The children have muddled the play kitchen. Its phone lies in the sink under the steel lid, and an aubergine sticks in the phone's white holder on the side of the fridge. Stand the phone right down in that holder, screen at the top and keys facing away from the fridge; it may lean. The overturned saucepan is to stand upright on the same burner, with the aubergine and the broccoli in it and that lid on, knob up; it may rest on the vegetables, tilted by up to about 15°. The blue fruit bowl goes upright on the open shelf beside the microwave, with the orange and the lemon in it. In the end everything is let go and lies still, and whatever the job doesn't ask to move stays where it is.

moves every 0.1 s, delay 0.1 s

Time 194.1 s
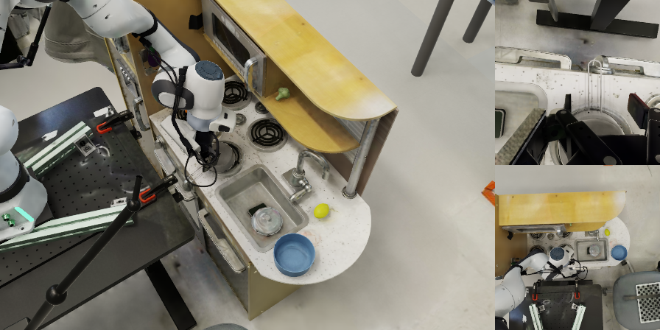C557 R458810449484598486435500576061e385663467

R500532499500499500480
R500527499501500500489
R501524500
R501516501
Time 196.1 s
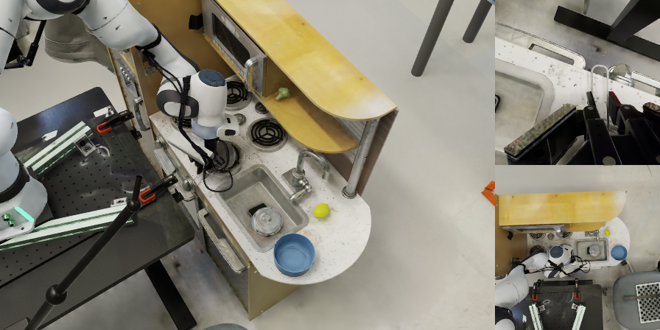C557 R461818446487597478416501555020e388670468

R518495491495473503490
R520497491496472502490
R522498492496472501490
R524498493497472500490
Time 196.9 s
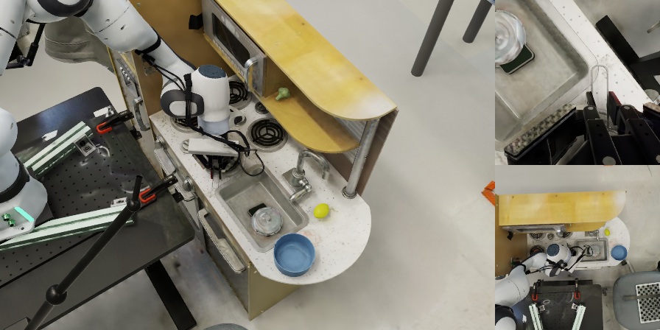C557 R472817443500595469400501503020e389672468

R520501501499476501490
R517501502499479500490
R514502502499483500490
R511504503500485500490
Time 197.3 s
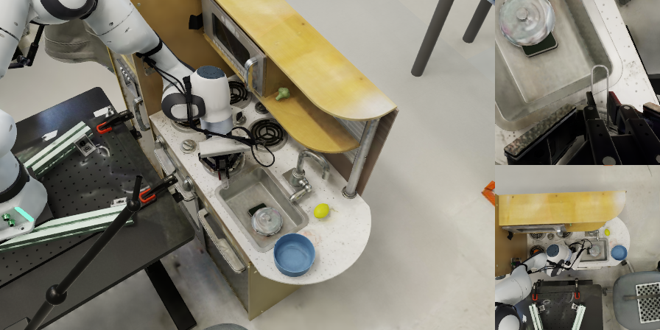C557 R477817443507595469402500480020e391673467

R510505503500487501490
R510505503500488501490
R510504503500490500490
R508503503499493500490
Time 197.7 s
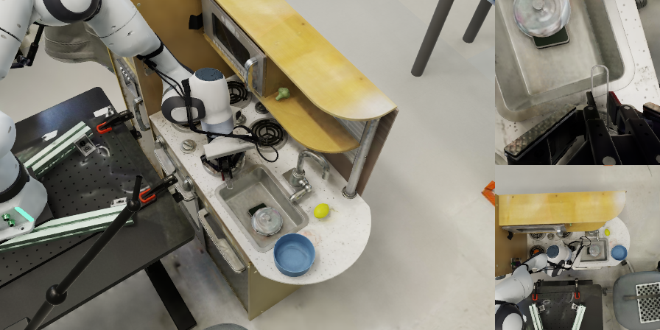C557 R480818443510595470405500468020e393673466

R505502502499495500490
R503502502499497500490
R503502501
R503502501
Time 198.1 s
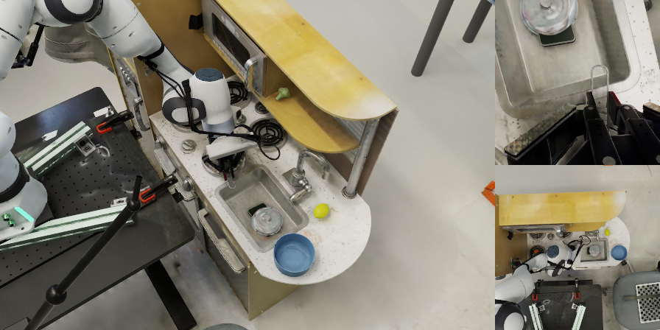C557 R481818444512595470407500464020e394674466

R503502501
R502502501
R501502501
R501502500
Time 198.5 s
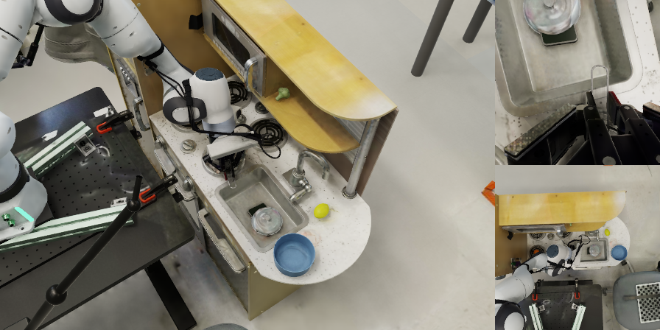C557 R481818444512595470407500463020e394674465

hold
R500502500500501500526
R499503499500501500526
R499502500500501500526
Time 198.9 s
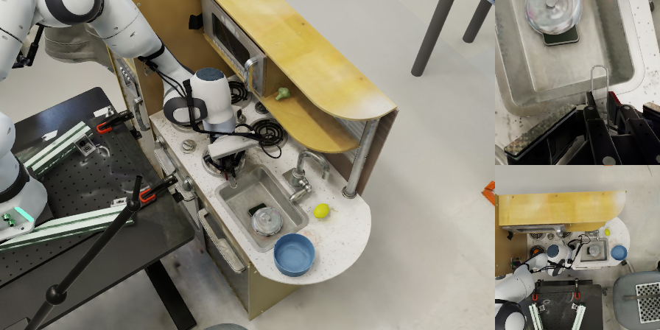C557 R482819444512595470407500462024e394674465

R499500500500501500518
R500494496505507500508
R499489493510514501500
R498486490515520502500
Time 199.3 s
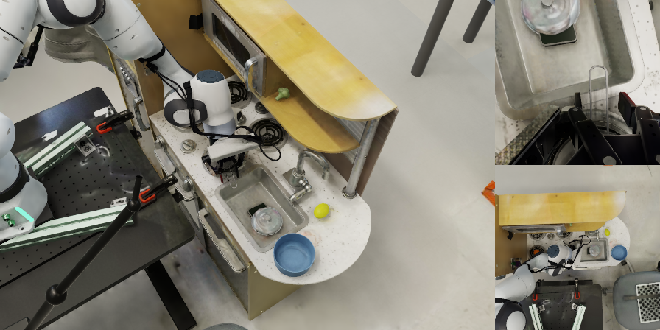C557 R481820443511595471406500465046e396674464

R497481490518523502500
R496478492519524503500
R492476494519523504500
R488477496519522505500
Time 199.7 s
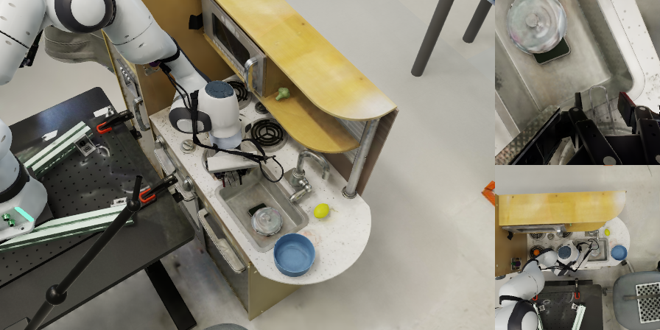C557 R484819438506598482401504487045e404670457

R485478498519522507500
R484480500519521509500
R484482501519521510500
R486484503519521511500
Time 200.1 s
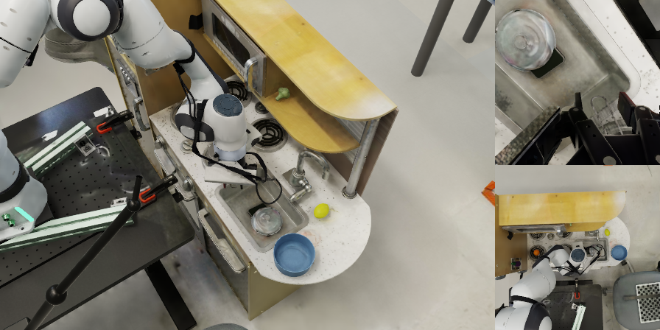C557 R484817435500600496401500511045e411664449

R487486504519521512500
R490487507518521513500
R493488509518522514500
R496489510518522514500
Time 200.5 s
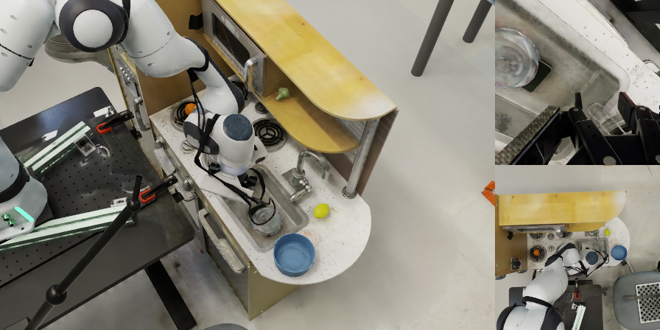C557 R482815432490599512406487531045e416661440

R498490511518522514500
R499491511518522513500
R500493510518522513500
R500494509517522513500
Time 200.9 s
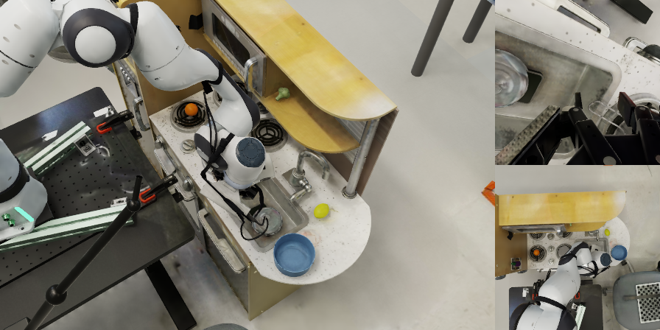C557 R482814431482594529418469548045e421661432

R501496509517521514500
R502497509517521514500
R503497509517521514500
R503497509517521513500
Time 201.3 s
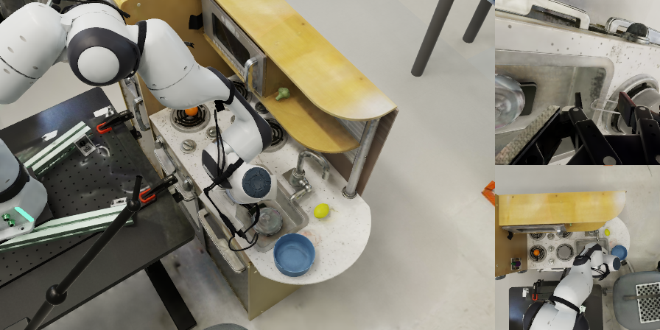C557 R483814430479586546435452559045e426664423

R504496509517521513500
R503496510513515509500
R503495511509509506500
R502494513506504503500
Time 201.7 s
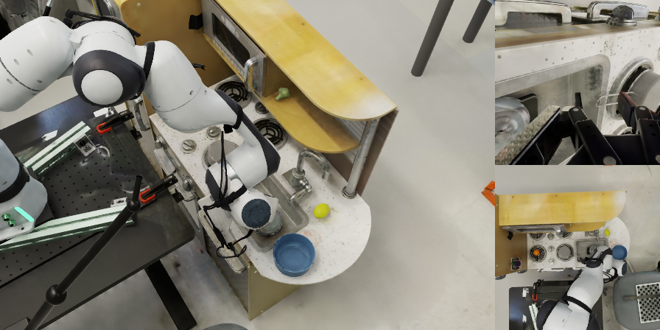C557 R483815429480577560453439563045e429667416

R501493515505502502500
R501492515504501501500
R500493513504500501500
R499494509
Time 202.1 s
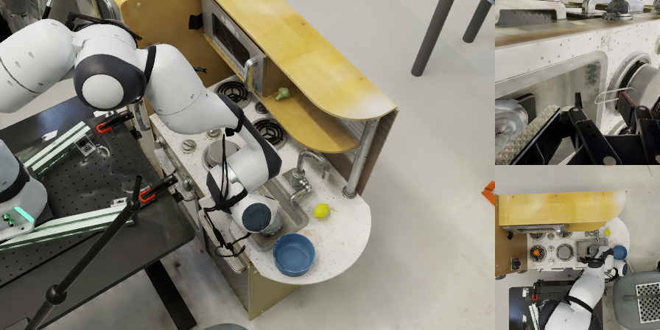C557 R484814431480575563455436563045e430668415

R499496505
R499498501
hold
R499500498
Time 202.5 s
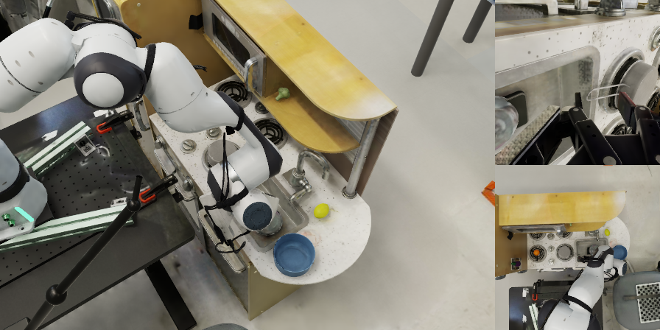C557 R484813433480574564456434561045e430668416

R499500498
hold
hold
hold
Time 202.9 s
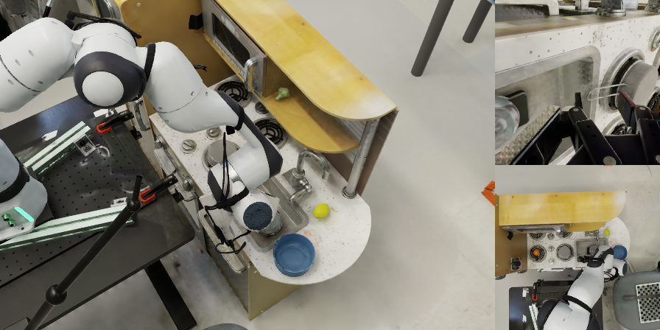C557 R484813433480574564455435561045e430668416

hold
R500504502502506506492
R502507503504511511492
R505511504505515516494
R508514503506517518500
R510515504507518518500
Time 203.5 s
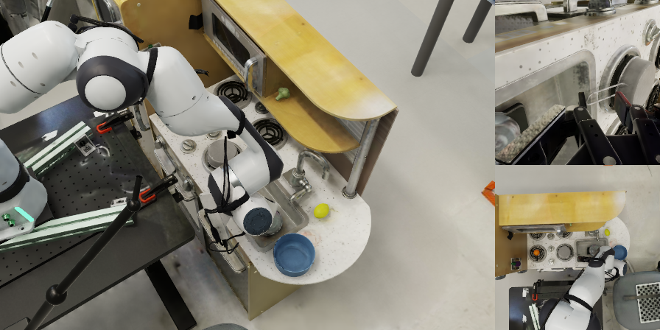C557 R483814434478570568470429563037e431671415

R511516505508519518500
R508513512509517517500
R504510518509515516500
R503507520508511512500
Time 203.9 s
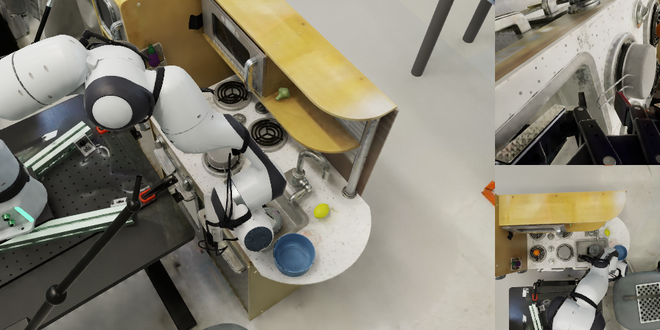C557 R483818435479561576495422562037e433679411

R502504519507508509500
R504501514505505505500
R505499508503503503500
R506498503502502501500
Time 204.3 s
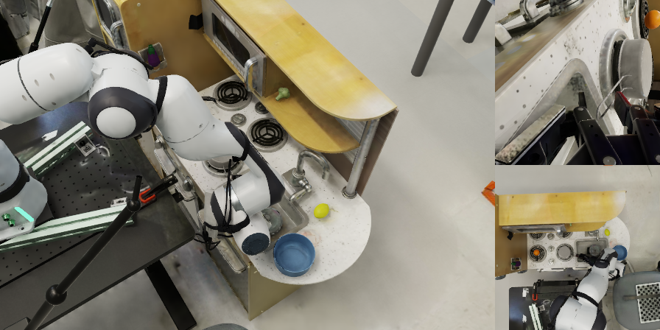C557 R482820440479556580506419558037e433683410

R506498501
R506498501502502500462
R505498502502502500462
R504499501502502500465
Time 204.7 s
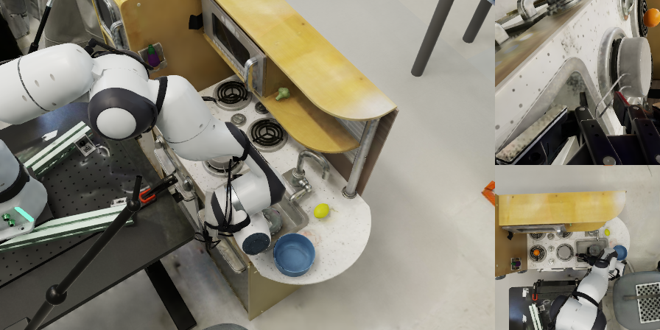C557 R483820440479555581507418557030e433683409

R503499500501501500475
R502502499500500500480
R500504499498500500481
R499495500498499500482
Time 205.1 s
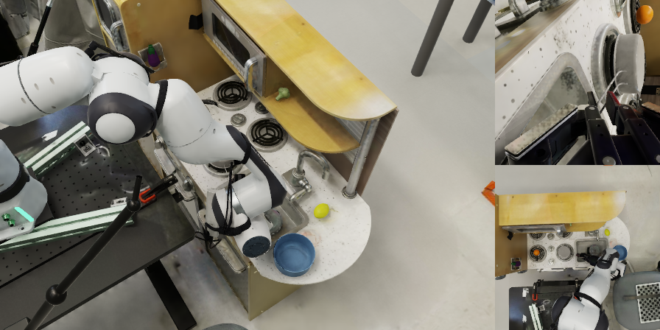C557 R484818441481553583508417555018e434683407

R498484500498499500482
R496467502501497503490
R493452503504494506490
R487443502509489510484
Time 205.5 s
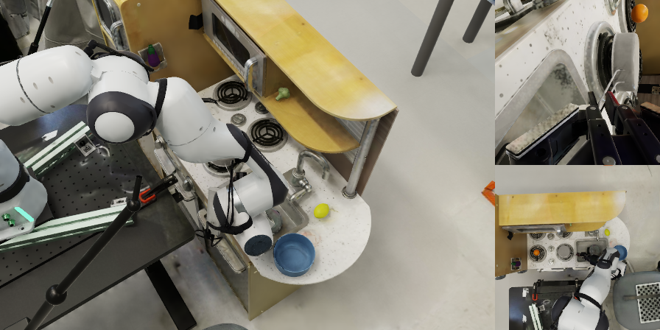C557 R485815442480551584508416553014e434682407

R484440499512486512487
R484444495513485513491
R486449494514485513500
R490464496505494522500
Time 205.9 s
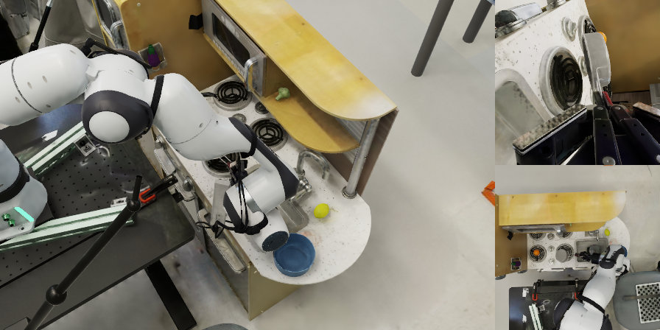C557 R482798444464537586512411544004e434679404

R494479498495502531500
R495491499484509543496
R494495500477513552496
R495496499473515557496
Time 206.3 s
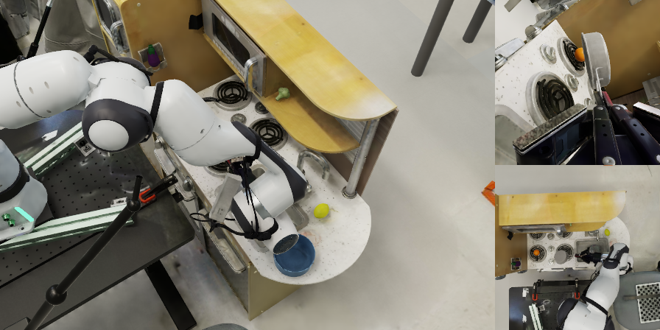C557 R481792443458529586543423547004e434681402

R496495499472517559496
R498494501471518560496
R499493502471519560496
R499493502471519561496
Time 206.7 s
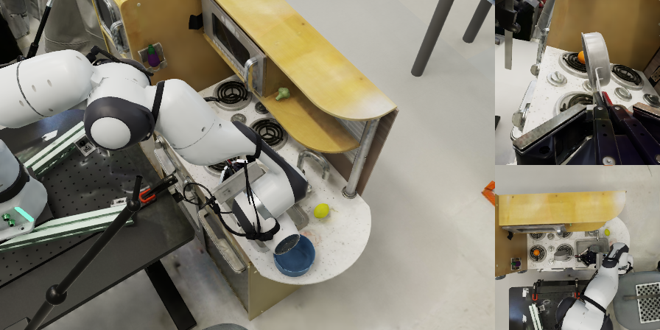C557 R480793443457530585584478550004e434682403

R499493501471519561496
R499493501471519561496
R499493501471519560496
R499493501471519560496
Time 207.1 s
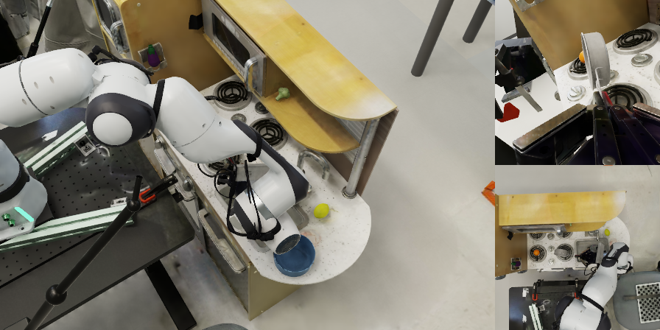C557 R480793443456530585584546527004e434683405

R499493502471519560496
R500493502473518555496
R500493502476516550496
R499504498482514539496
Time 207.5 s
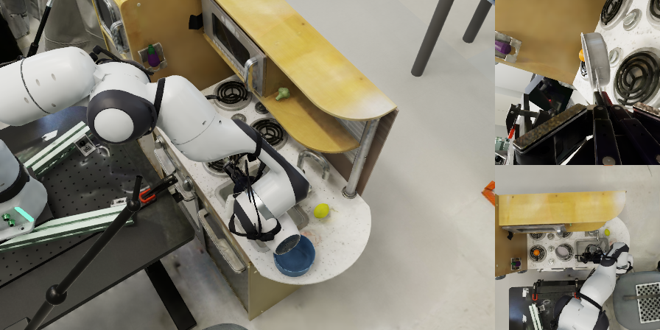C557 R480793443456530585544589491004e434685407

R498514495486513531496
R497524493489512525496
R498528492490512521496
R500521494493509514496
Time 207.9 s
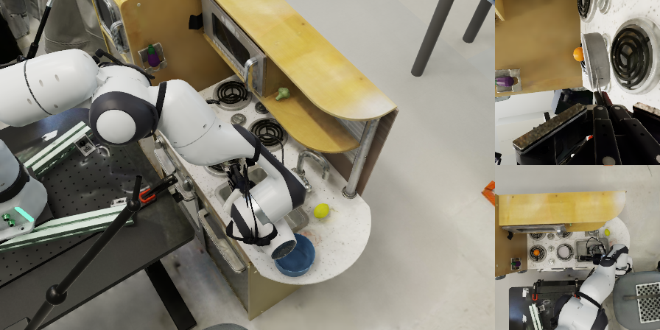C557 R478798441458530586510595472004e434687407

R503518495495507510496
R506515496496505507496
R508513497497504505496
R507512497497503503496
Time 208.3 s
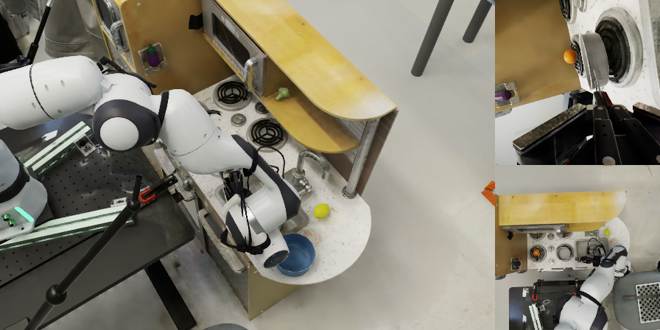C557 R477804440460530587496594466004e434692406

R506513498498502501496
R505514499
R505516499
R504518499
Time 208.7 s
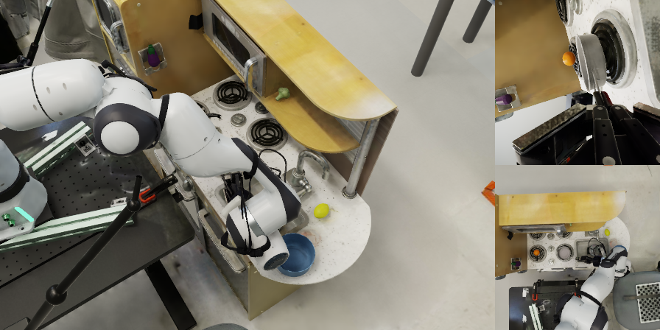C557 R478805440461529587493594466004e434694405

R504521499
R504520499
R503519499
R503516498497501499495
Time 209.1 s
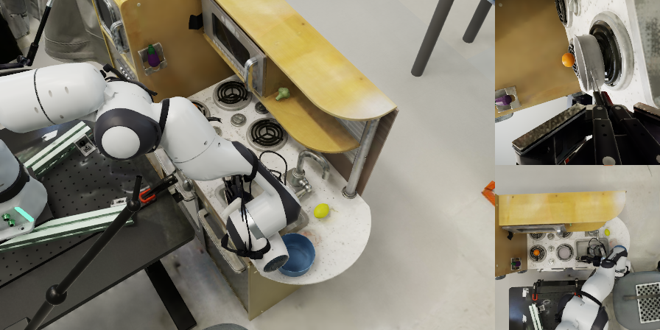C557 R478807440461528588493594467005e434696404

R503515498497501499495e500506497
R503514498497500499495
R503513498497500499495
R503513498496500499495
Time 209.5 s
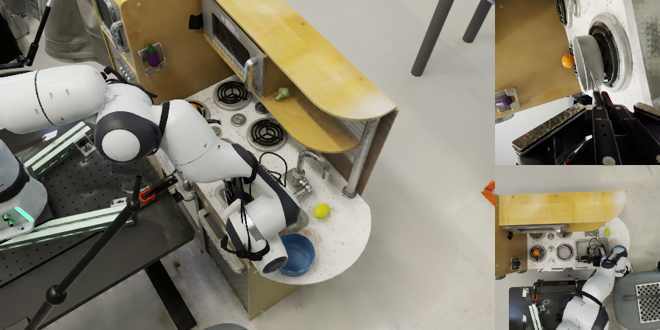C557 R478808440462527588492594467005e434697404

R502512497496500499495
R502512497496499498495
R502512497496499498495
R502512497496499498533
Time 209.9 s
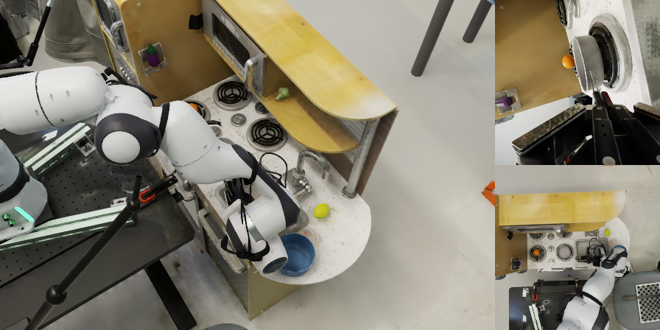C557 R478808440462527588492594468005e434698403

R501512497496499498533
R501512497496500498533
R500507497497499499529
R504492489501498497519
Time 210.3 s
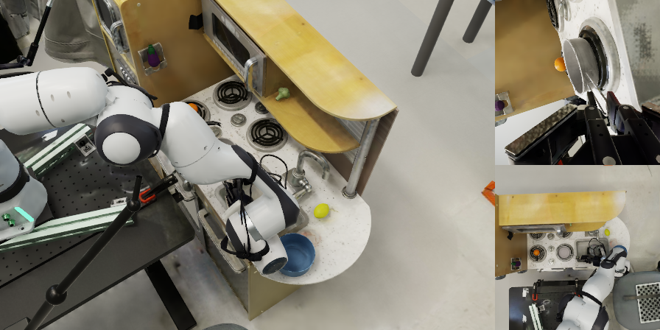C557 R479812439463531587493593464023e434699403

R510481479503496495510
R513467473506495490500
R512456470509493487500
R506444477512491483500
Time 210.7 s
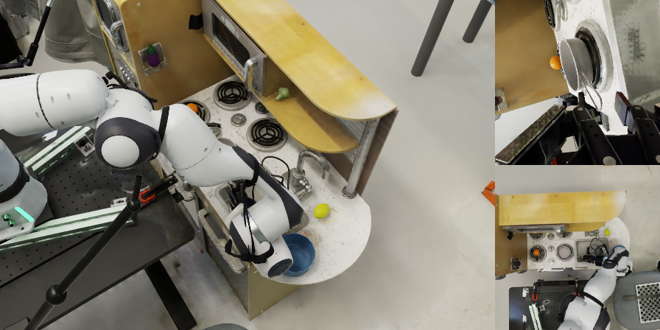C557 R481810435461533586499593464038e434698401

R502436485513489480500
R493435500514488478500
R485436513514489478500
R473441527513489478500
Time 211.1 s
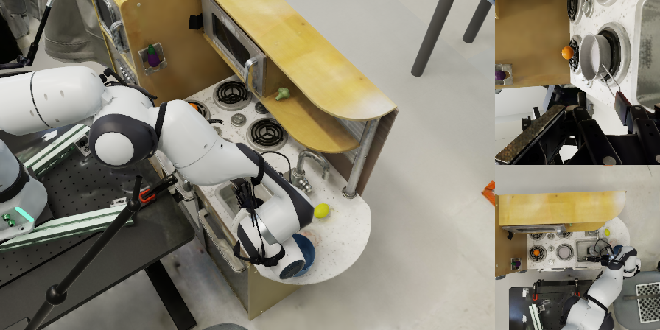C557 R485798430459533585522594474038e434691400

R464445536512489478500
R459447541511490477500e485423536
R457449542511491476500e480421535
R457449542511491476500
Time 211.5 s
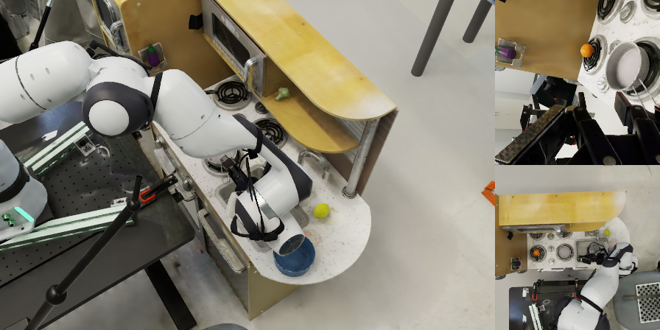C557 R479787439455534583545588489038e433678408

R456448542511492476500
R456449541511492476500
R455450541511492476500
R455453540512492478500
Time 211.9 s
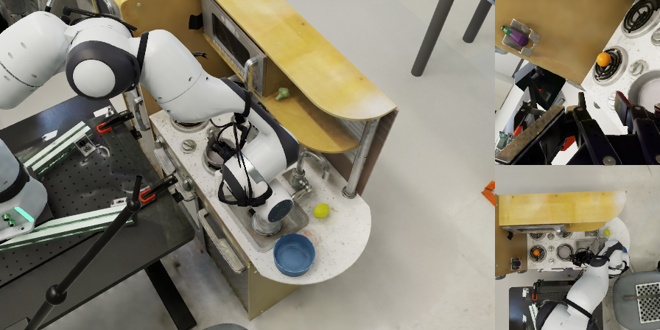C557 R472777452454537581566575503038e427662417

R455457538512492479500
R460464529510494484500
R461468528510494484500
R461470529511494484500
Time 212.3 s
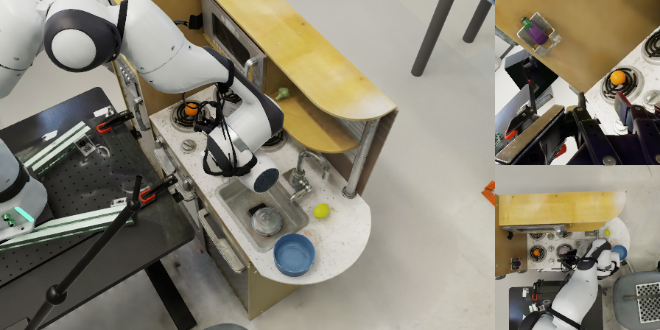C557 R463768463454539580578560516038e420650422

R464472526510495486500
R462473530510494486500
R461473533511494485500
R464474531511494487500
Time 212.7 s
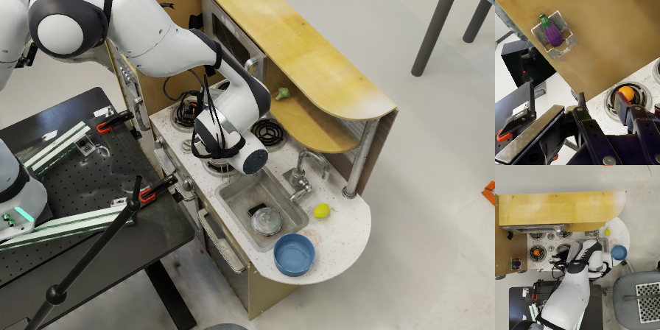C557 R456764471452539578584547528038e415643424

R463474533512494486500
R463474534512494486500
R466476529511495487500
R464475531511495486500
